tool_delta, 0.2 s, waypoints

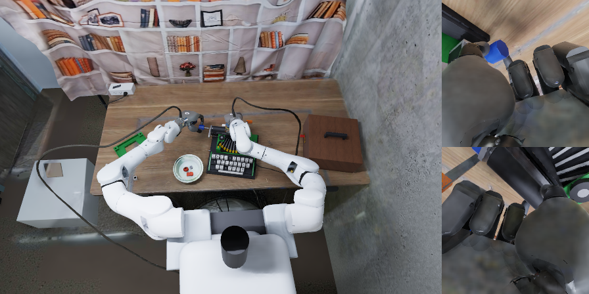R 26 1227 765, 6 100 -2, -13 -1 -99, 26, tips -47 -147 232, -47 -183 233, -14 -138 140, 5 -143 133, 20 -150 124. L -124 1232 785, 26 96 1, 1 -1 100, 24, tips -64 151 220, -64 185 220, -32 150 130, -9 154 129, 2 168 111. Camera 1332, -1 88 47, 100 1 0

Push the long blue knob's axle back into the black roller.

R500500500500500500494t500500500i500499500 L497500501500500500493t500500500l500500500
